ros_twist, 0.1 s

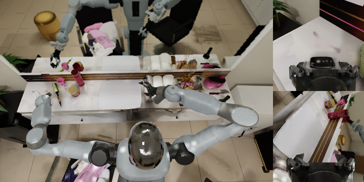R 448 -18 261, 51 59 -63, 48 41 78, 91. L 509 836 17, 48 50 -72, 73 -69 0, 95. Camera -102 38 1234, 48 -2 -88, -3 -100 0

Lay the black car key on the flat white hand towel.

right_twist: {linear: {x: 0.000, y: 0.000, z: 0.000}, angular: {x: 0.00, y: 0.00, z: 0.00}}
right_gripper: {position: 0.092}
left_twist: {linear: {x: 0.005, y: 0.004, z: -0.001}, angular: {x: 0.04, y: -0.01, z: 0.06}}
left_gripper: {position: 0.055}
